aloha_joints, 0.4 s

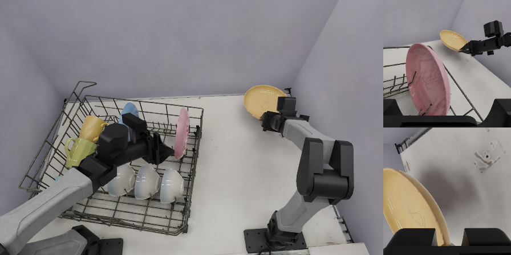R joints -10 98 60 -11 2 96, 448 -348 85, 63 -15 -76, -73 23 -65, 6. L joints -35 67 46 0 19 -16, 260 40 198, 52 -78 -35, -68 -63 37, 44. Camera -105 -21 844, 57 -3 -82, -6 -100 0
[-0.616, 1.172, 0.797, -0.004, 0.338, -0.272, 0.59, -0.179, 1.716, 1.040, -0.196, 0.040, 1.673, 0.08]

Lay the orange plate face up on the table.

[-0.616, 1.172, 0.797, -0.004, 0.338, -0.272, 0.58, -0.185, 1.742, 1.036, -0.214, 0.026, 1.687, 0.00]
